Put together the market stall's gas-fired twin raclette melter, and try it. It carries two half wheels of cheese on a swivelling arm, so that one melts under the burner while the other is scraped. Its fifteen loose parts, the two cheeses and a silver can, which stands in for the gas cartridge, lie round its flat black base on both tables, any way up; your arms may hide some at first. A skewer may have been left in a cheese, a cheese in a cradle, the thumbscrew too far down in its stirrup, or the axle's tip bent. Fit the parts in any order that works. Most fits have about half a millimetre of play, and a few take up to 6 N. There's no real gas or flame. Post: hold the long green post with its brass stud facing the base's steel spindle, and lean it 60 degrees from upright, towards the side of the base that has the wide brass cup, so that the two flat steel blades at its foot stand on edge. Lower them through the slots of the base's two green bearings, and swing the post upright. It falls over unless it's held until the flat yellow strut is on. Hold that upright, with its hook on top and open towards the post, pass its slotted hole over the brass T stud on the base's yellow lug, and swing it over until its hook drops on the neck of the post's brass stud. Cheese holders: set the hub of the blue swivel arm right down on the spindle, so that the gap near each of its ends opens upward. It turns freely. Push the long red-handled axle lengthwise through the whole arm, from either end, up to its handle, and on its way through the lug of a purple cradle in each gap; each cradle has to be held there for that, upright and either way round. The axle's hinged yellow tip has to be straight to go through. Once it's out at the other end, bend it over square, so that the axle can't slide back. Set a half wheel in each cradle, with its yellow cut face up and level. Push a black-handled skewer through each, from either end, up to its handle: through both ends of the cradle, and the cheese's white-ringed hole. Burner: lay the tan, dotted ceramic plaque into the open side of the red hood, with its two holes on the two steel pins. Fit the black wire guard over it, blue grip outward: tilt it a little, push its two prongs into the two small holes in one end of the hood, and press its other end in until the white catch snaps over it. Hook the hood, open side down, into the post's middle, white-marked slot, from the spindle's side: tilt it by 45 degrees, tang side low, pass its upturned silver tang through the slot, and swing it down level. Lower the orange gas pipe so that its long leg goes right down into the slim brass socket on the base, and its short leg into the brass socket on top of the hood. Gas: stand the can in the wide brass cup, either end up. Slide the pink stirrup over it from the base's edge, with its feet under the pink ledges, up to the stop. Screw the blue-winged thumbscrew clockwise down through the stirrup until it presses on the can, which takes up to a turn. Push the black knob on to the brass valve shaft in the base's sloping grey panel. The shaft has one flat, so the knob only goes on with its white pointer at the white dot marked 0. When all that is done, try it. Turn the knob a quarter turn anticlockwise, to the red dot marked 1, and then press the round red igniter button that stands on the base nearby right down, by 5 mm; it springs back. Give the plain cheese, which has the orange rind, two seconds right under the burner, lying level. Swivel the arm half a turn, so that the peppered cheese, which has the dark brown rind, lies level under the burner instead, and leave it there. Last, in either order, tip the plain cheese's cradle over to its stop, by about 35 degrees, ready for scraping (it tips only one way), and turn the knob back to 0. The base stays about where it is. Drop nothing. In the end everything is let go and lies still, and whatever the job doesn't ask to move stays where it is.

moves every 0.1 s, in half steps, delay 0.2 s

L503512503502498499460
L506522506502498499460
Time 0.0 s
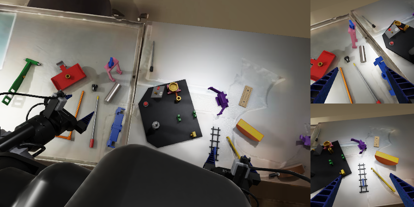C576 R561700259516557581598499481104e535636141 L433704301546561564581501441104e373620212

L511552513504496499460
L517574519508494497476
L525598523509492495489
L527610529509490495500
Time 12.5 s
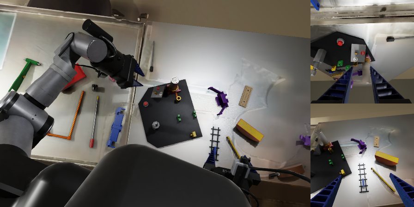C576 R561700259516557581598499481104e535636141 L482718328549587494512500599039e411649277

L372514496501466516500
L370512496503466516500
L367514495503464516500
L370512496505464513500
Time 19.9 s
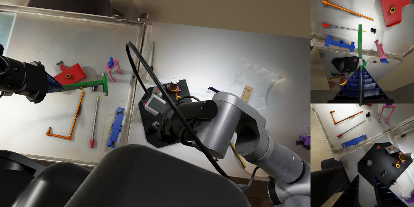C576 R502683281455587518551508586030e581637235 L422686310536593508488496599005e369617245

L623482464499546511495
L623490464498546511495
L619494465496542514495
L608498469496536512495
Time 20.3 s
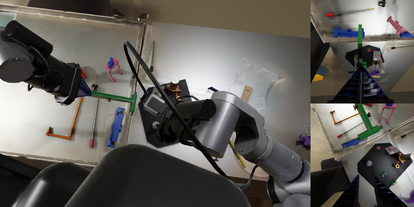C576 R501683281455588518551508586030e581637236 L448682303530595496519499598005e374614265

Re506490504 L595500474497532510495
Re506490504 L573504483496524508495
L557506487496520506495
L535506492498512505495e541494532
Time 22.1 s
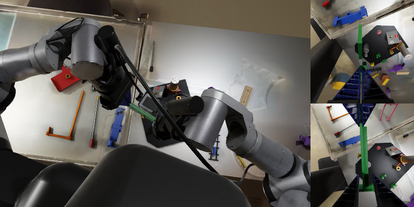C576 R499690284458589517549507587030e578637238 L476683296516597483549507587005e401623292

R496510499
R497504499
hold
hold
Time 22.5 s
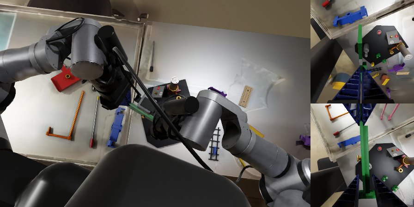C576 R498693284458589517549507587030e577639238 L476683296516597483549507587005e401623292

R498500501502500499470
R498500501502500499470
R497500499500500500485
R499498498500500500486
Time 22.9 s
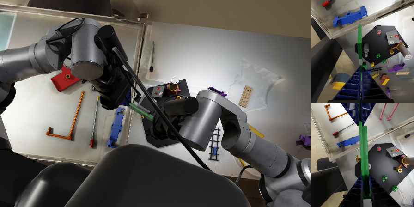C576 R498693284458589517549506587015e577639238 L477683296516597483549507587005e401623292

R499498498500500500486
R497500499500498500486
hold
hold
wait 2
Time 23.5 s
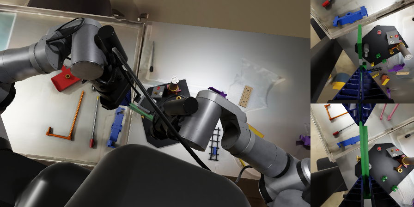C576 R498693284458589517549506587014e577639238 L476683296516597483549507587005e401623292

L500500500499500498540
L500500500499500498540
L498500501500500500540
L498500501501500502524
L498500501501500502511
hold
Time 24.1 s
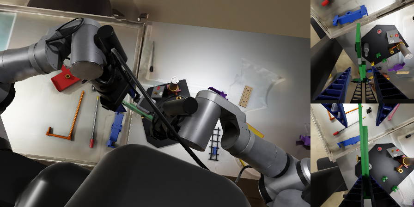C576 R498693284458589517548506587014e576639238 L477683296516597483549507587052e401623292

hold
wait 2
L497490503
L495476504
L493458509
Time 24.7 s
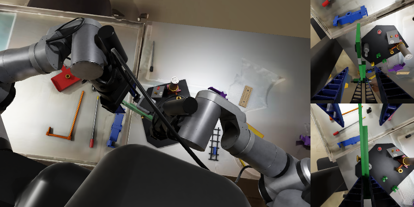C576 R498693284458589517548506587014e576639238 L477682295516597483549507587059e401622292

L491448511
R508500506501506504490 L495458510e489454510
R516500509504512507490 L498472507e490456508
R532506521510526511490 L504488505502510493500
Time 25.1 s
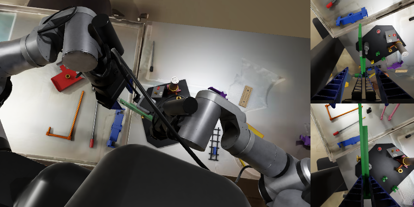C576 R498693284458589517549506587014e577639237 L475674297516597483549508587059e400618293

R545512531515536518490 L513498506502518489500
R560528534517542518490 L524502513504530480500
R568538538518548515490 L536504519504544469500
R571558539516550509490 L539508520508544468500
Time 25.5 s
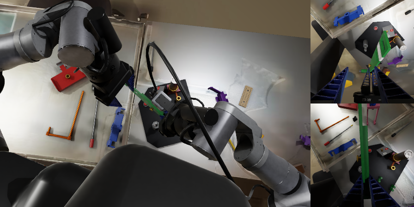C576 R506695291455582535566504575014e582642225 L477672298520596483559502581059e399614294

R571572541515552506490 L539508520510544467500
R567584534511546501490 L539512520512546466500
R561588530509540497490 L539514522514542466500
R551582525506532494490e442542467 L541516522517542464500
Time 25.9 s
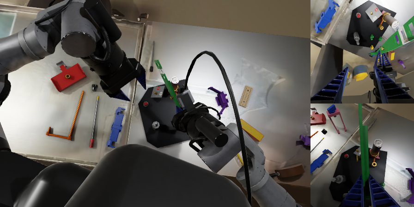C576 R521706301469573560589500546014e581650208 L485674302536591479582480553059e400619293

R540574518502524493490 L542518524520542466500
R525562510501514497490 L542524524522540465500
R511556502499506498490 L540526524524538466500
R505542496 L540530524527536467500
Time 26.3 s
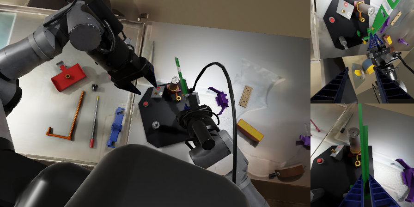C576 R531722307485571569596494527014e571658202 L494677306551583477586452518059e403626291

R499528496 L543532525529536467500
R499514496 L540536524531534468500
R497506497 L541538526534534469500
R496502499 L543544525536534471500
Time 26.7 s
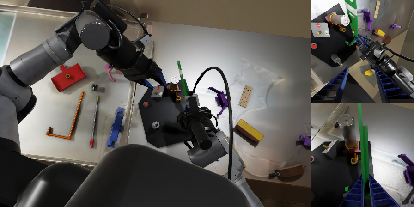C576 R533729307487571569597493525014e568659202 L503684311564573476571432480059e409634290

L543546527536532471500
L541550526537530472500
L541550526538528474500
L535544522531522481500
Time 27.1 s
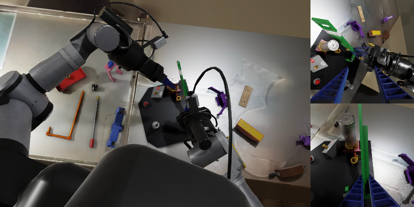C576 R532729307487571569597493525014e568659202 L512691315572565477547429448059e416640288

L528536520525516485500
L519524517518510490500
L511514513511504494500
L505504509505502496500
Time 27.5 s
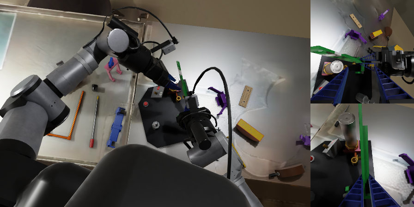C576 R532729307487571569597494525014e568659202 L519702319578559478523441423059e426645287

L501500504
hold
hold
hold
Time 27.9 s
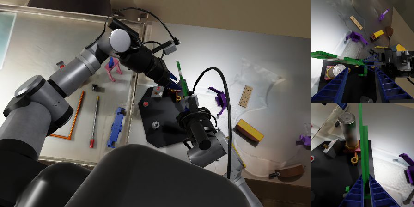C576 R532729307487571569597494525014e568659202 L520703320579558479521443421059e428645287

R502502499
R503506501
R503508501
R500510500
R497506499
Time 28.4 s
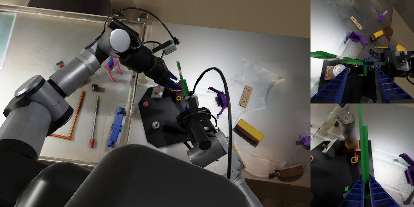C576 R532730307487571569597494525014e568660202 L521703320579558479520443421059e428645287

R497504497
R497502497
R496504495
R497504497499500503490
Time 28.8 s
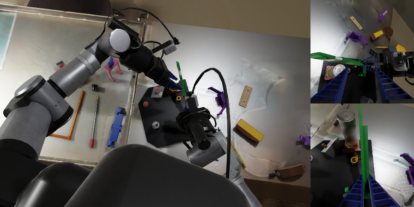C576 R532731307487571569597493525014e567660202 L521703320579558479520443421059e428645287

R499504498
R501506497498500505490
R501506497
R501506497499500504490
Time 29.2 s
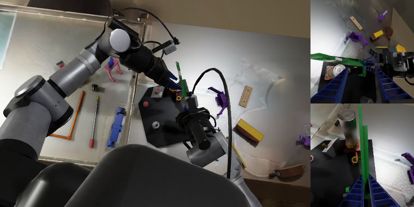C576 R532731307486571569597495525014e567660203 L521703320579558479520443421059e428645287

R501506496498500505490
R501506496
R501508497499500503490
R501512497
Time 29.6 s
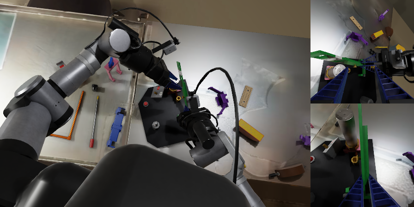C576 R532732307484571569597498525014e569659203 L521703320579558479520443421059e428645287

R499514498
R499510498
R501510497
R502512499
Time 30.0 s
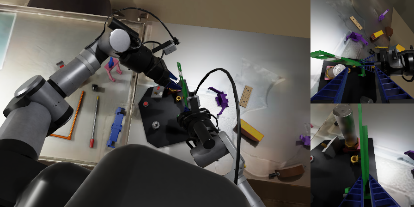C576 R532734307483571568597499525014e568659203 L521703320579558479520443421059e428645287

R500510500
R500508500
R500504500
hold
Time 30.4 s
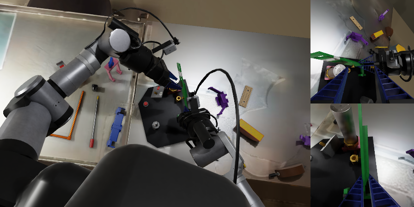C576 R532735307483571568597500525014e568659203 L520703320579558479520443421059e428645287

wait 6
R501498497511500502490
R502492495523500507490
R502490493529500509490
R504490492529502509490
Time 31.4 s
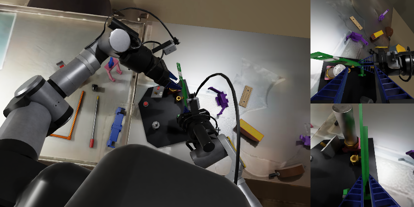C576 R532735307482566572597499525014e567660201 L520703320579558479520443421059e428645287

R504492492529502509490
R505492490529502509490
R505492490529502509490
R505494490529502509490
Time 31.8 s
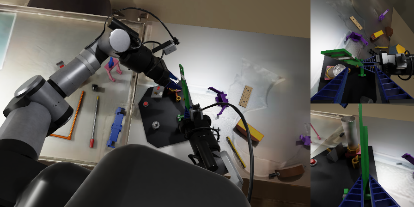C576 R532732306478547585597499525014e562662191 L520703320579558479520443421059e428645287

R504500492516502505490
R502504495
R503504497
R503504497
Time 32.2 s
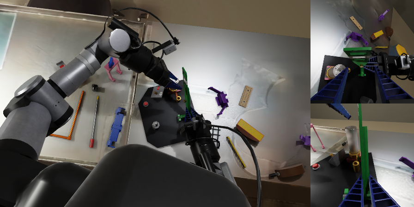C576 R532731305477532592597500525014e556663187 L520703320579558479520443421059e428645287

R503504497
R503504497
R503504497
R503502497
R500500500
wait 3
L506506500
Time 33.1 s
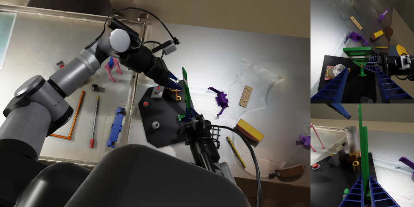C576 R532731305477532592597500525014e555663187 L520703320579558479520443421059e428645287

L515514501497502499500
L525518498
L525518498496500499500
L526518495
L525518493
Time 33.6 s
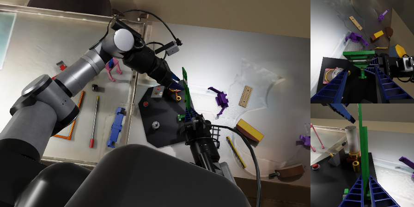C576 R532731305477532592597500524014e555663187 L524706320579557477519441421059e432645287

L521514493
L515512495
L509508497
L506504498
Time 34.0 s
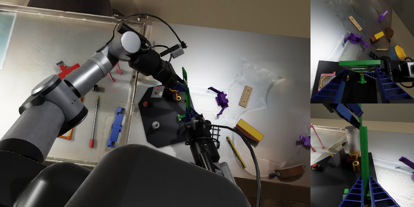C576 R532731305477532592597500524014e555663187 L528708319579556477519441422059e437645287

hold
hold
hold
L501502497500502500460
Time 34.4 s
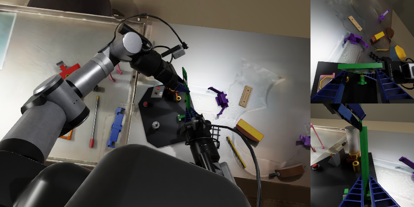C576 R532731305477532592597500524014e555663187 L529709319579556477519440422059e439645287

L499500498500502500460
L500498500500500500460
L500500500500500500460
L500500500500500500460
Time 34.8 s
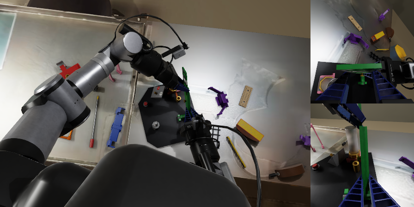C576 R532731305477532592597500524014e555663187 L529709318579556476519441422044e439645287

L500500500500500500460
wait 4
R500500500502500499514
R500500500502500499514
R500500500500500500511
R499496504
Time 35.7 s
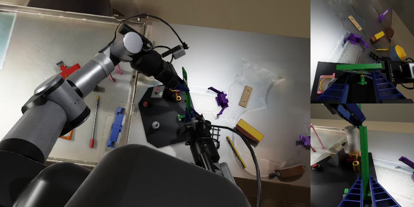C576 R532731305477532592597500524021e555663187 L529709318579556477519441422044e439645287

R499496504
R499496503
R497496503
R500492494
R503488484
R508482461
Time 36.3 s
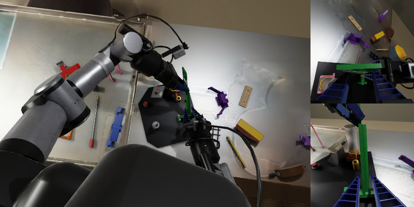C576 R533731304477532592597500524027e555663186 L529709318579556477519441422044e439645287

R511474445
R515472433 L502494493507500502490
R518470430 L505488484516500503490
R515472440 L509482471527500505490
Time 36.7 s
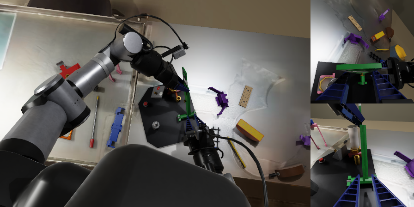C576 R535728295477533592597500524027e558660177 L529709318579557477519441421044e438645287

R512476454 L512478460535502509490
R507480472 L516474448536506507490
R504488482 L520472440535508505490
R509494490497498497500 L518478441534506507490
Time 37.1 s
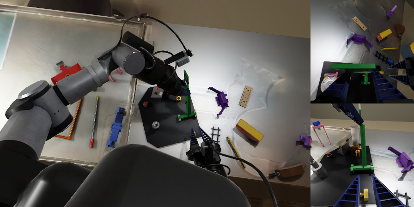C576 R538724283477533592597500524027e560654166 L530707315575565492525460412046e427648284

R518500492489498493500 L518480441534506507490
R534502488475496488500 L516484442532504506490
R549506481463494483500 L515488444529504505490
R558504478457492479500 L512492456520504504490
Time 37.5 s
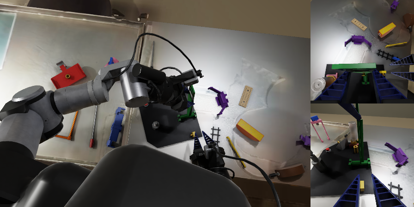C576 R541724279478538590597499524027e563652163 L532704306571570507525484405045e422650281

R560506473452490478500 L510494467511502502490
R563506474452488478500 L506496481
R566508475450488479500 L504496486
R566508475450488479500 L504496492
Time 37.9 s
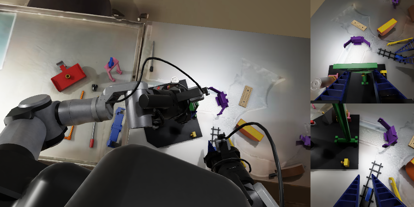C576 R554728272483569570596495529027e586640172 L534703300568571518525501403045e423654276

R571508478451486481500 L504496492
R571510478452488483500 L504496492
R571510480454490482500 L504496492
R554508486464492487500 L504496492
